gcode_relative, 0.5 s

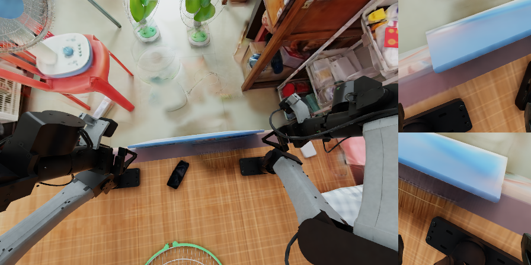R 105 -288 497, 9 37 -92, 36 -88 -32, 98. L 88 211 497, 17 -28 -94, -30 -93 22, 98. Camera 42 -13 920, 20 -6 -98, -9 -100 4

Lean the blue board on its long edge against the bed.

T1 G91 G1 X-0.5 Y-0.8 Z-0.2 A-0.3 B0.2 C-0.1 S98.2
T2 G91 G1 X1.1 Y-0.4 Z0.5 A0.0 B-0.1 C0.0 S98.2
